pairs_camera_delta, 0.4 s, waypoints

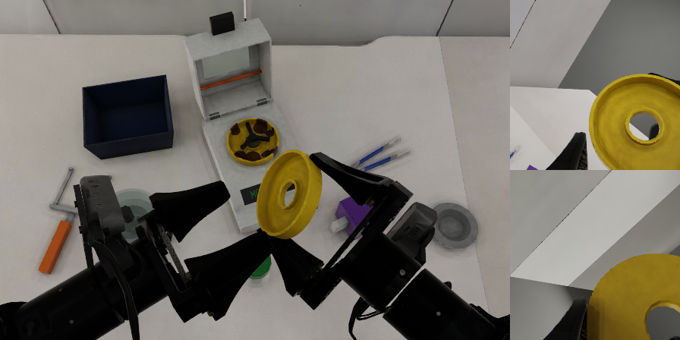R 42 28 462, -70 -63 33, -50 77 39, 85. L -19 43 434, 85 -50 19, 40 37 -84, 99. Camera 713, 0 -49 -87

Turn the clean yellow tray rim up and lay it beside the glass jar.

R: position x=-7 y=+1 z=-13 rotation rx=-0.9 ry=-3.8 rz=+0.4 grip=-6 | L: rotation rx=+0.0 ry=+0.0 rz=+0.0 grip=+1
